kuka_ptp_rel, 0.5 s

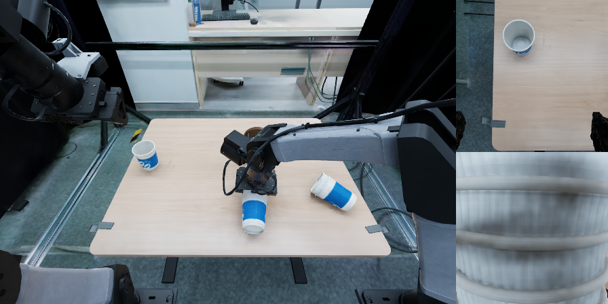R joints 52 122 91 -51 13 58, 293 7 31, 25 -5 -97, -12 -99 2, 70. L joints 11 77 99 -83 6 11, 278 350 312, 48 -1 -88, -2 -100 0, 94. Camera -52 85 547, 70 1 -71, 0 -100 -1

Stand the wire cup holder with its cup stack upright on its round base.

R: PTP_REL {A1 -5.75, A2 -1.87, A3 4.36, A4 -6.71, A5 -6.06, A6 -15.05}
R: GRIP(67.3)
